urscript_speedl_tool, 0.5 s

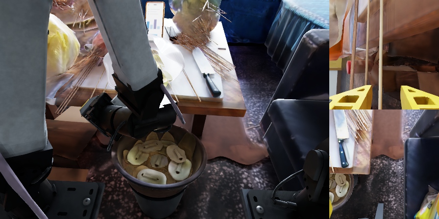R 301 60 398, 0 89 46, 100 1 -2, 94. L -170 370 371, -69 44 57, 53 85 -2, 25. Camera 798, 2 69 73, 100 -3 0

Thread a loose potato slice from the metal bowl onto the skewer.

speedl(in_tool([0.000, 0.000, 0.000, 0.00, 0.00, 0.00]), a=5) # right
rq_move(0) # right
speedl(in_tool([0.000, 0.000, 0.000, 0.00, 0.00, 0.00]), a=5) # left
rq_move(190) # left
